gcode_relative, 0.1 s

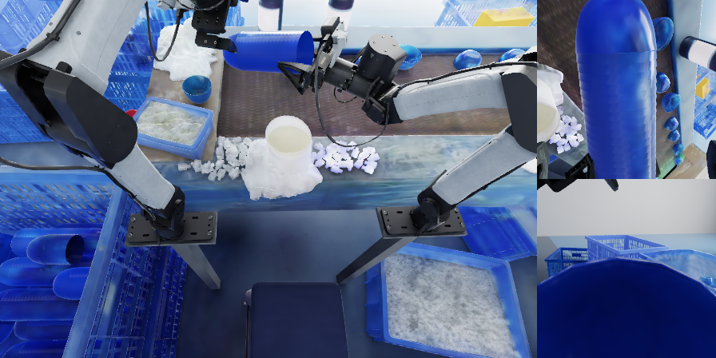R 304 18 261, 49 87 8, 87 -49 7, 87. L 303 138 328, 46 -40 -79, 77 -26 58, 98. Camera -245 108 665, 49 -5 -87, -4 -100 3

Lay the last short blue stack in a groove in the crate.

T1 G91 G1 X0.4 Y3.1 Z-0.1 A0.1 B-0.3 C0.2 S72.8
T2 G91 G1 X-0.1 Y0.3 Z0.4 A0.0 B0.0 C0.0 S98.2
